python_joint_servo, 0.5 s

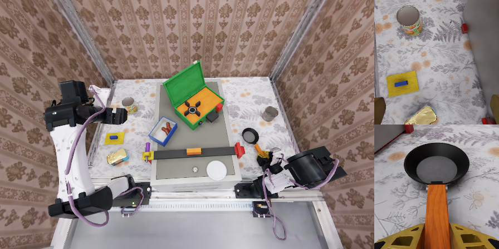R joints -74 90 13 -23 -70 -96, 182 -365 21, 88 34 -34, 33 -94 -8, 20. L joints 11 67 89 -78 13 17, 259 330 304, 57 -8 -82, -13 -99 1, 93. Camera -108 3 845, 50 3 -87, 0 -100 -3
right.servo_j([-1.293, 1.572, 0.225, -0.398, -1.221, -1.671])
right.gripper.move(0.020)
left.servo_j([0.184, 1.177, 1.560, -1.363, 0.225, 0.304])
left.gripper.move(0.093)

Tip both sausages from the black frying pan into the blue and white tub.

right.servo_j([-1.293, 1.573, 0.244, -0.365, -1.223, -1.698])
right.gripper.move(0.000)
